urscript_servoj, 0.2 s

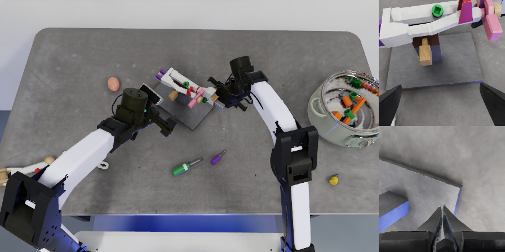R joints 15 135 116 -47 -21 49, 515 -102 57, 24 43 -87, -43 -76 -49, 0. L joints -26 97 68 -10 7 15, 428 74 147, 61 -44 -66, -65 -75 -11, 86. Camera -1 4 928, 43 -2 -90, 0 -100 2
servoj([0.2669, 2.3505, 2.0301, -0.8230, -0.3724, 0.8481]) # right
rq_move(255) # right
servoj([-0.4613, 1.6985, 1.1831, -0.1673, 0.1140, 0.2665]) # left
rq_move(7) # left

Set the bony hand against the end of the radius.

servoj([0.2669, 2.3505, 2.0311, -0.8229, -0.3724, 0.8486]) # right
servoj([-0.4071, 1.7119, 1.1810, -0.2061, 0.1477, 0.2905]) # left
rq_move(4) # left
